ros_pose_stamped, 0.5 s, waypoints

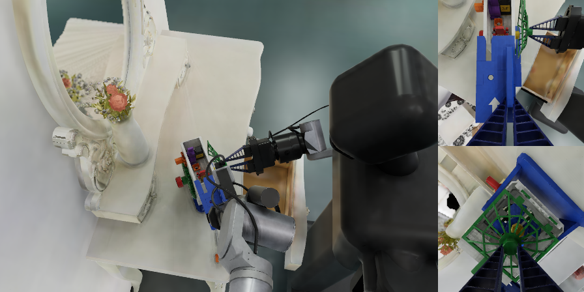R 328 -169 117, 94 29 -18, -33 62 -72, 22. L 303 22 251, 24 -44 -87, -88 -48 0, 10. Camera 280 334 1124, 7 -49 -87, -99 -14 0
right_pose: {position: {x: 0.3282, y: -0.1692, z: 0.1170}, orientation: {x: -0.407, y: 0.651, z: -0.163, w: 0.620}}
right_gripper: {position: 0.0217}
left_pose: {position: {x: 0.3030, y: 0.0217, z: 0.2510}, orientation: {x: 0.830, y: -0.495, z: 0.221, w: 0.133}}
left_gripper: {position: 0.0100}

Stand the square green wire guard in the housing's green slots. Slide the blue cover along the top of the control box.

right_pose: {position: {x: 0.3339, y: -0.1655, z: 0.1171}, orientation: {x: -0.406, y: 0.651, z: -0.162, w: 0.620}}
right_gripper: {position: 0.0000}
left_pose: {position: {x: 0.3016, y: 0.0210, z: 0.2510}, orientation: {x: 0.829, y: -0.495, z: 0.222, w: 0.135}}
left_gripper: {position: 0.0000}
